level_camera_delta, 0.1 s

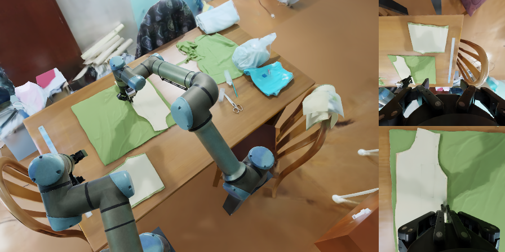R -346 1213 884, 0 100 0, -81 0 -58, 9. L -435 857 343, -29 87 39, -80 1 -60, 88. Camera 1276, 0 86 50, 100 0 0

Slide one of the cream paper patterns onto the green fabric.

R500515500500500500491
